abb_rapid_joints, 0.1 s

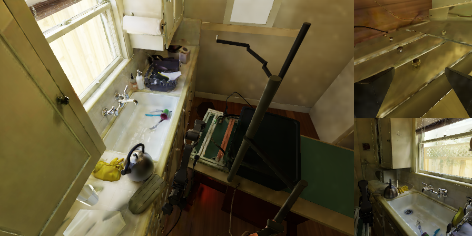R joints 96 148 102 -12 14 -86, -15 581 106, 19 53 -83, -3 85 53, 86. Camera -196 826 1250, 29 -61 -73, -90 -43 0
MoveAbsJ [95.7,148.4,101.9,-11.9,14.1,-86.5], vmax, fine, tool0;
g_MoveTo 86.0;

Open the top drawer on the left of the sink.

MoveAbsJ [95.3,156.4,106.9,-7.3,17.6,-94.3], vmax, fine, tool0;
